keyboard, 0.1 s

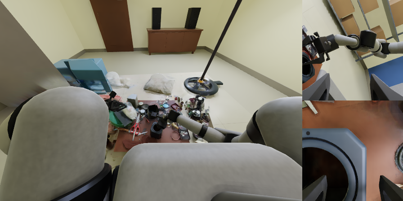R 65 656 355, -33 94 12, 35 1 94, 54. L -189 447 385, 100 -1 0, 0 -90 -44, 40. Base. Camera 747, 0 72 70, 100 0 0

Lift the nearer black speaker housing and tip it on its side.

R> a1 f2 w1 x1 L> f1 x1
